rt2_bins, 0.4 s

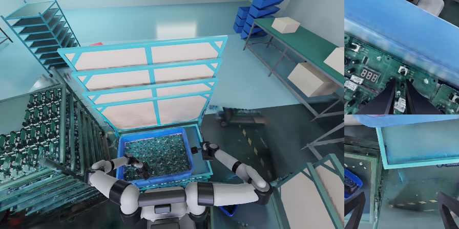R 314 -298 212, 3 -2 -100, 100 0 3, 89. L 243 165 25, -39 -20 -90, -50 87 2, 12. Camera -76 -41 1218, 61 -3 -79, -8 -100 -2

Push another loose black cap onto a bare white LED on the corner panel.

0 128 128 128 128 128 128 2 137 135 139 135 112 112 223
